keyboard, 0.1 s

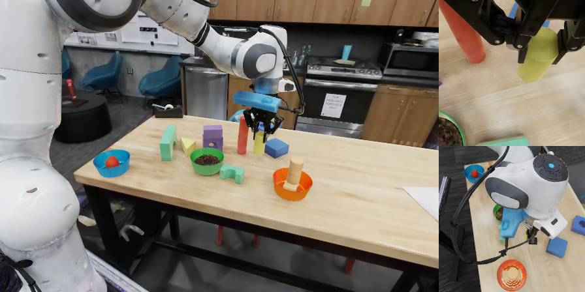R 147 385 721, 0 100 0, 82 0 -57, 32. Camera 505, 1 50 86, 100 -2 0

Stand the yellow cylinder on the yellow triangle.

> x32
